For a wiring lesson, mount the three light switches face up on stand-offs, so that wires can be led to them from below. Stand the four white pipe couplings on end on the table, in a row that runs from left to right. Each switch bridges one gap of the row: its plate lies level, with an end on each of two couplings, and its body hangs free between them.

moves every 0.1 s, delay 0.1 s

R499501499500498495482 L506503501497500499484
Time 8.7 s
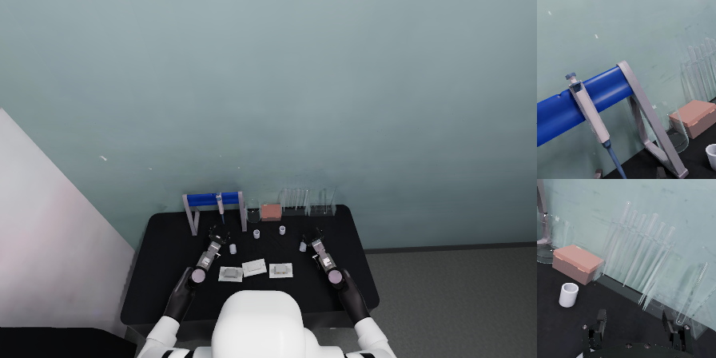C548 R553780419466510594587465535070e599754283 L440775416527506596588538472070e405752279

R498502499500496491482 L512506503494500499484
R497504498500491480488 L529511506488501497489
R495506496500487471500 L541517509482502496500
R496506495500483464500 L555519512478503494500
R494508495499481459500 L560521514475502493500
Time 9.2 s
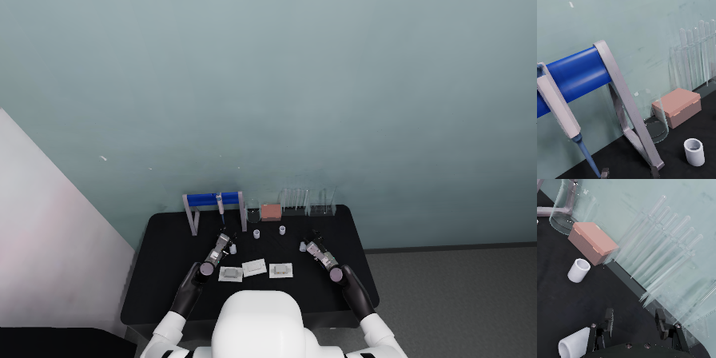C548 R551785416457528586557435550053e605747287 L455784419529531590589525462054e411753287

R496507496500481457500 L562522515475502494500
R494505496500480458500 L559521515476502494500
R494505496500480458500 L546514512482502495500
R494504497500480458500 L534509510488502497500
R493505496500480458500 L517505506493501498500
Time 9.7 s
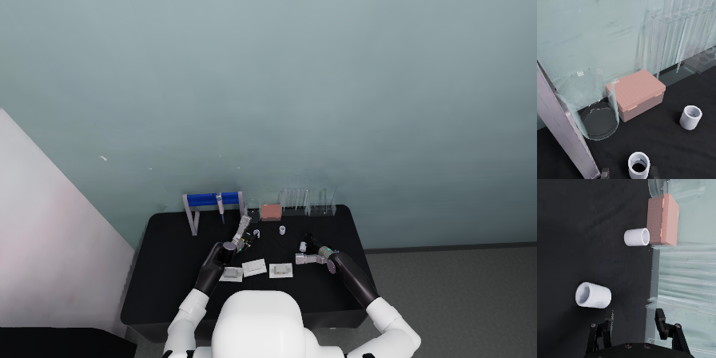C548 R549792412465563569474423558053e610736299 L479795425535560572589502454053e425753303

R493504497501481459500 L508501502497500498500
R489505496500480460500 L502501500
R488506496500480459500
R489505497500481461500
R489506497499481463500
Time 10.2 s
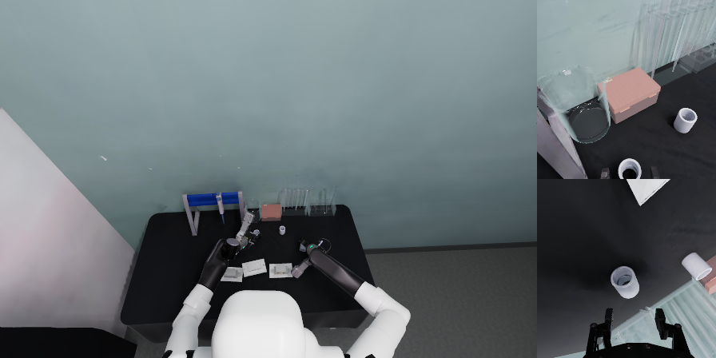C548 R547797409499579562412470537053e605730313 L482796426536561570589500454053e428752307

R492504499500486472500
R493502499500490481500
R497501499500495490500
R497500500500499496500
hold
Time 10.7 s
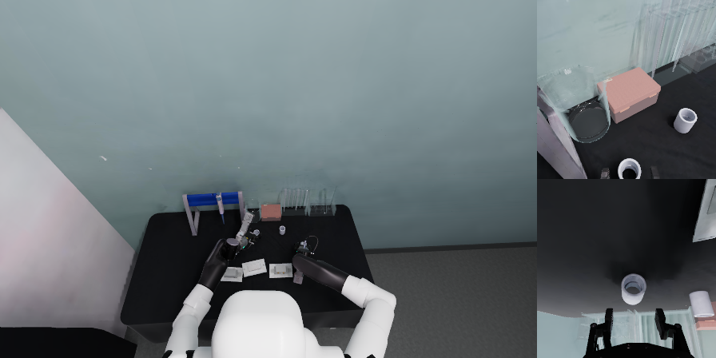C548 R546798409515577562403500523053e597729320 L482796426536561570589500454053e428752307

hold
hold
hold
R500504502 L501504502
R501508503 L502507503
R501515505 L504514505
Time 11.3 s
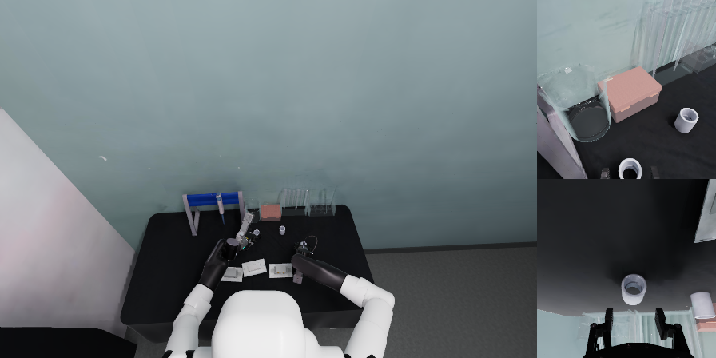C548 R545799410515577562403500523053e596730321 L482797426536561570589499455053e429751307

R501522506 L505519507
R502522505 L504520507
R502519504 L503516506
R501512503 L502510504
R499508501 L501505502
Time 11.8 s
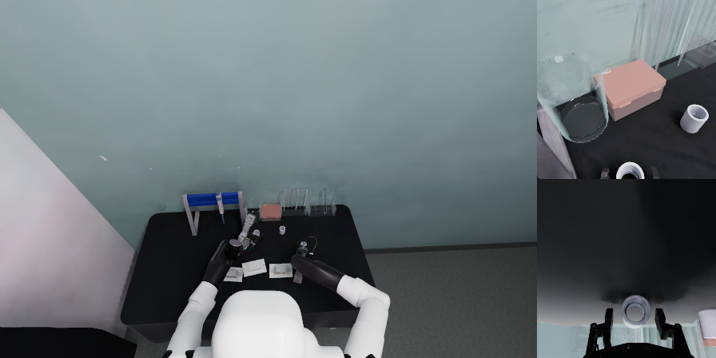C548 R547808413515577562403500523053e593732321 L484805429537561570589498455053e433750310

R499503500500500501460 L501501502501501502460
R499502499500500501460 L500500501501501502460
R500501499500500500460 L500499500501501501460
R500501499500500500468 L500500500500501501468
R500497499500500500468 L500496500500501501468
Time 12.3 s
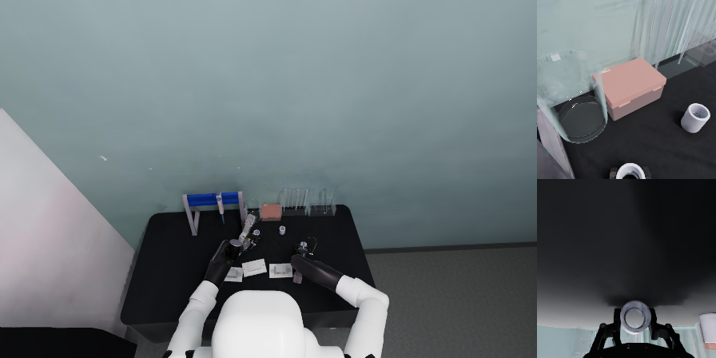C548 R546808413515577562403500523033e593732321 L484806429537561570589499455033e433750310

R500493499500501501468 L500492499501501501468
R501487501498505507490 L506489490501505501490
R502483503496509513490 L511490481500510501490
R505483505493517522490 L517495473500514501490
R505487504491523529490 L519500468501516501490
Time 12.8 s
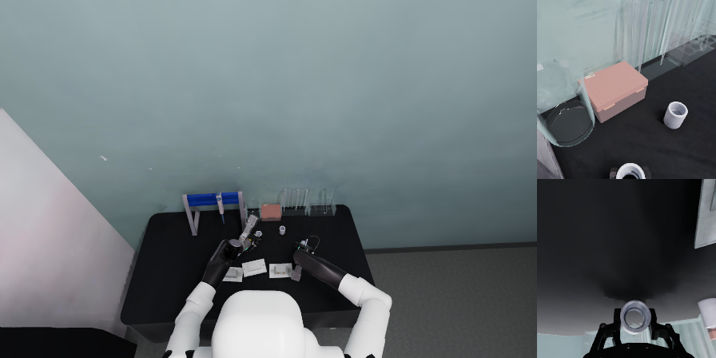C548 R545803412507583555409483537033e595732320 L489801423545561565582499443033e429750308

R508492506491527533490 L515504474500513501490
R508497505490528535490 L508504483500508501490
R509500505489529534490e506506490 L504501493500504500490
R509501506489530534490 L501501497
R509501506489531533490
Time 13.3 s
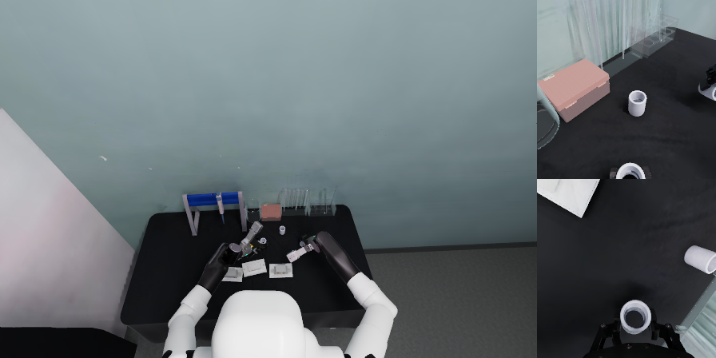C548 R547801415475587542462451579033e598735316 L494802415553562558574499433033e425751306

R510503505489532532490
R507505504488531533490
R505506503487531533490
R506507504486531532490
R505508503486530531490
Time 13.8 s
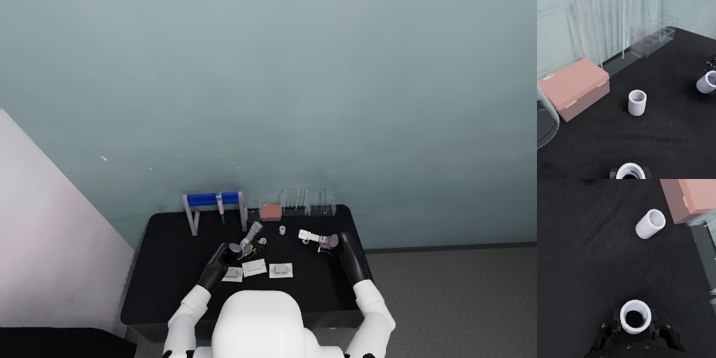C548 R550802417450574545538472588033e596742310 L494802415553562558574499433033e425751306

R504508502488524525490
R503507501491518520490
R501503502495511512490
R501503500497505505490
R499500500499502502490
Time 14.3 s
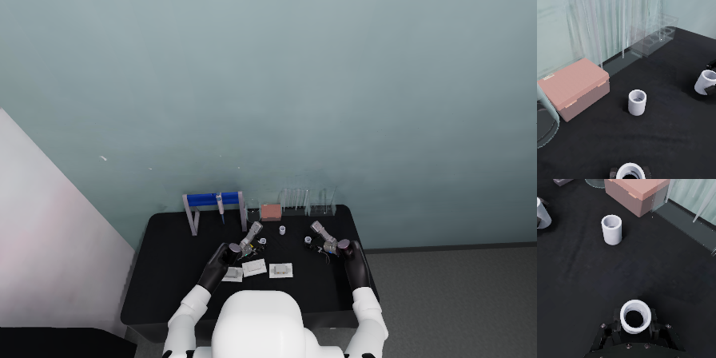C548 R552804418443565551566499575033e593747307 L494802415553562558574499433033e424751306

hold
hold
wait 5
R500502500 L500502500
R500504500 L500503500
R500507500 L500506500501499500490
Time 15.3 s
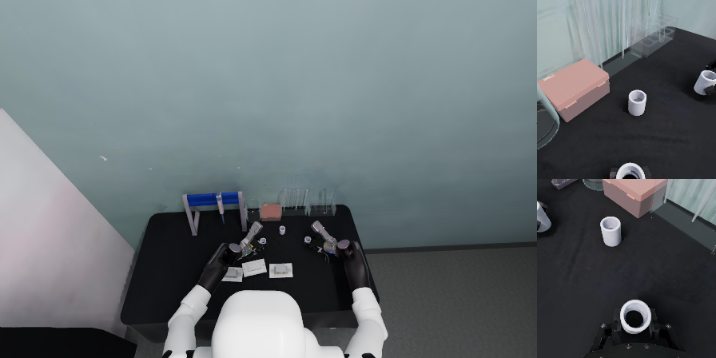C548 R551804418443564551567500574033e592748306 L494803415553562558574500433033e425751306

R501509499 L500508500
R501508499 L501508499
R501506499 L501505499
R501504500 L501502500
R501503500 L500502500
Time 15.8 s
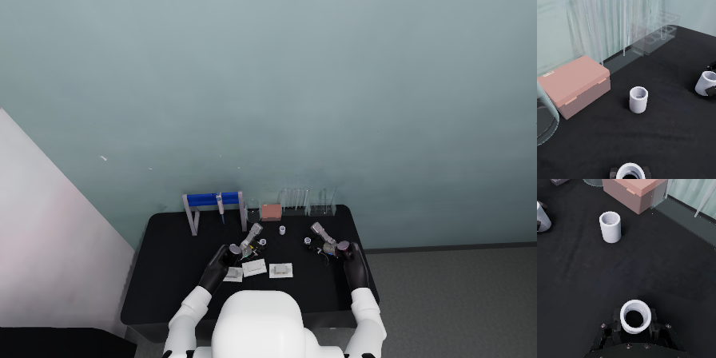C548 R551807418443564551567500574033e592748307 L493805415553561559574500433033e425751306

R501501500500500500518 L501501500500500499518
R500500500500500500518 L501500499500500499518
R502496498500500499516 L499496498499500500516
R504492497 L498492497
R507483498500501500500 L493482493501503502500
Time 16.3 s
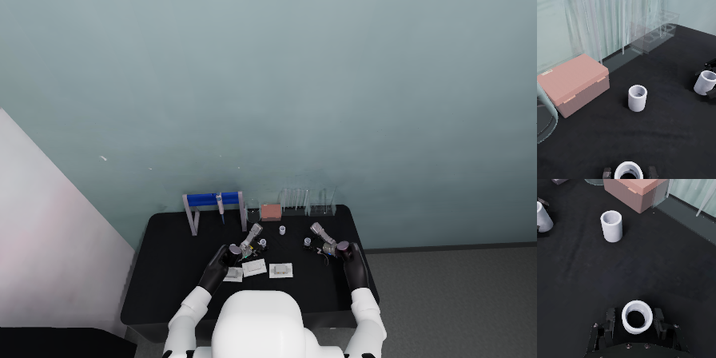C548 R552806418443565551567500574050e592748306 L493804414553561559574500433050e423750305

R507477499500502501500 L489476488502505504500
R497478508501505501500 L483478484504513512500
R488483516501508500500 L480483480506520520500
R466489522501509501500 L475487483509526527500
R451493528502510502500 L475492483510531532500
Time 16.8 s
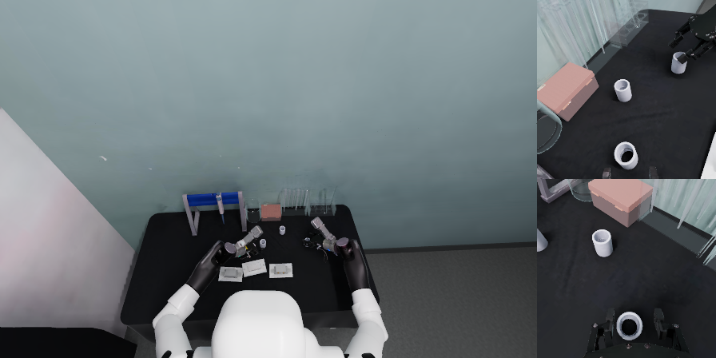C548 R548798423450564558576500566050e589749307 L485796405550572548548523416050e411742307

R439495524502509502500 L473495487510532533500
R437497520501508502500 L474496490510532533500
R447497514501505502500 L473497493510531533500
R460498509501503501500 L475497494510532532500
R479499505 L475499497509532532500
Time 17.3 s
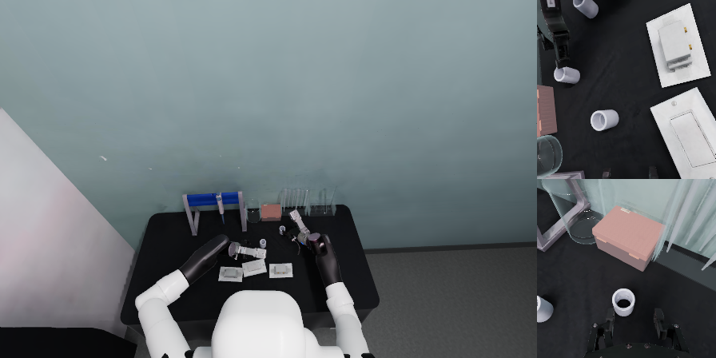C548 R522796433457562566583500555050e572752312 L471795399526588539471546416050e401724316

R490500502 L474500500509532533500
L475501503509532532500
L477502504509532532500
L478503506509530530500
L480504507508528528500
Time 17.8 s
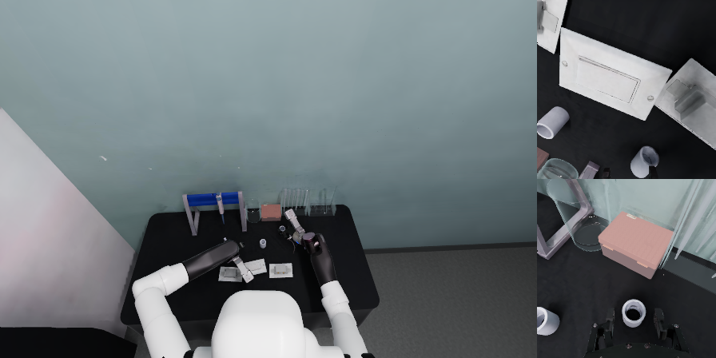C548 R520796433456562566583500555050e569752313 L458796400499588547415524454050e401714321

L485504506505521521500
L491503503503514514500
L496501502502507507500
hold
L502499500
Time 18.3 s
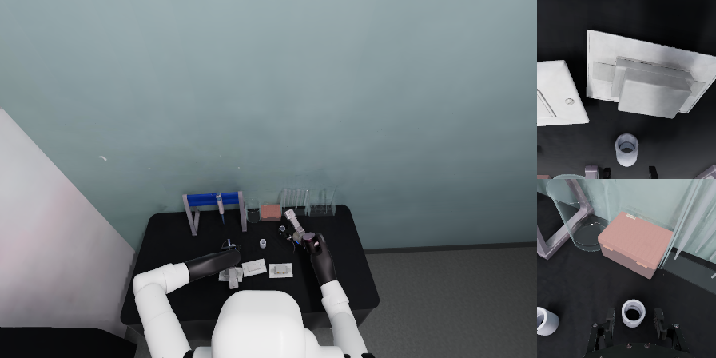C548 R520796433457562566583500555050e568752313 L452798403489583555402500480050e402711323

L502499500
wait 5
R499503501 L500504502
R498507503 L500508503
R496515505 L498517504
R495520507 L497523506
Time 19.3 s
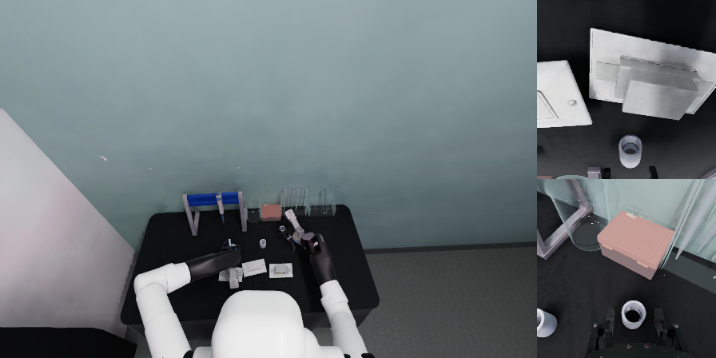C548 R519799435457561566583500555050e567751315 L453800404490583555402500482050e403712323

R495520506 L496522505
R496517506 L496519504
R497510504 L498513503
R499505502 L498508501
R500501501499501500460 L498503501500500500460
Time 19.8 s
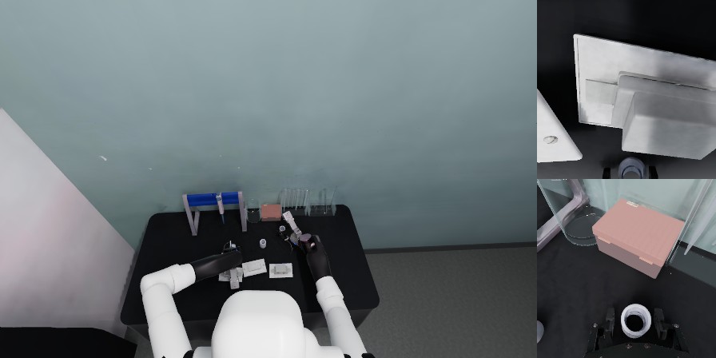C548 R517806437457561566583500555050e563749318 L452808406490583555402500482050e406715324

R500500500499501500460 L498501501500499500460
R499499500500500501463 L497501500500499501463
R499499501500500501468e505498502 L497501500500499501468
R500495500500500500468e507499501 L498497500500499500468
R504492500500500499468 L499492500500499499468
